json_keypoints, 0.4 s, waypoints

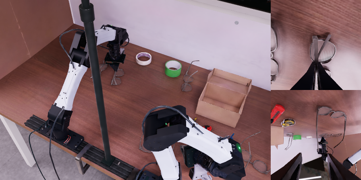R 143 -265 145, 50 65 -57, -75 65 9, 45. L 479 275 37, 1 0 -100, 33 -94 1, 4. Camera -430 -374 1021, 60 35 -72, 50 -87 0
{"right": {"points": [83.9, -343.5, 213.9, 167.8, -286.4, 142.1, 119.0, -244.0, 148.2]}, "left": {"points": [477.6, 274.9, 156.7, 483.4, 263.2, 36.8, 475.4, 286.0, 36.6]}}

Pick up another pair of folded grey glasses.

{"right": {"points": [90.8, -343.7, 216.6, 173.5, -288.7, 141.9, 123.6, -247.6, 145.0]}, "left": {"points": [481.3, 260.4, 191.9, 485.0, 250.7, 71.9, 478.4, 269.6, 71.8]}}
